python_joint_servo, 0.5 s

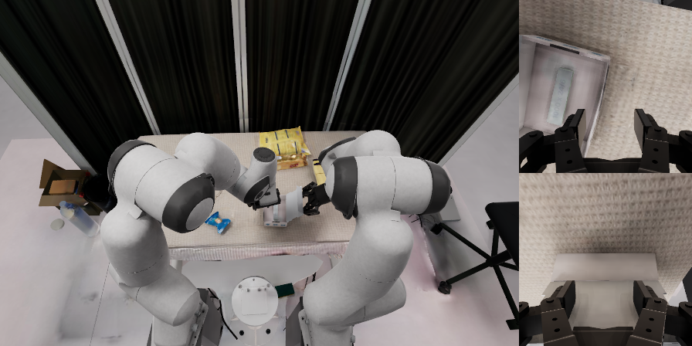R joints 14 11 -18 -148 66 129 -17, 398 -158 80, -1 67 -74, -100 -2 0, 52. L joints -30 8 -4 -146 1 154 82, 379 -6 87, 0 0 -100, -30 95 0, 44. Camera -170 -10 1108, 57 2 -82, 6 -100 2
right.servo_j([0.244, 0.191, -0.306, -2.575, 1.159, 2.253, -0.291])
right.gripper.move(0.052)
left.servo_j([-0.523, 0.148, -0.071, -2.540, 0.021, 2.684, 1.439])
left.gripper.move(0.044)

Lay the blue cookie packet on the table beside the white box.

right.servo_j([0.330, 0.063, -0.242, -2.619, 1.166, 2.307, -0.132])
left.servo_j([-0.482, 0.025, -0.002, -2.724, -0.003, 2.752, 1.254])
left.gripper.move(0.062)
